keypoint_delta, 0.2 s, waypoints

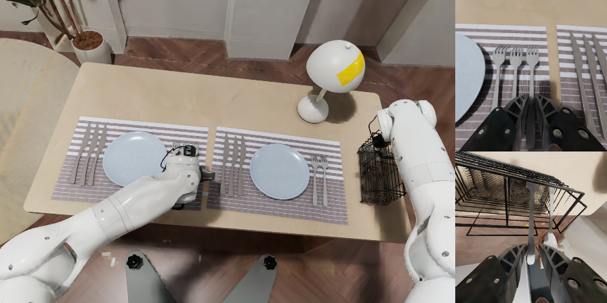R 599 687 410, 62 76 18, -7 -17 98, 27. L -41 840 369, 6 89 44, 100 -4 -5, 9. Camera 849, 8 88 48, 100 -9 0

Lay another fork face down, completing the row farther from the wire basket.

R504504500498495527502505473 L502504498512499499488501501
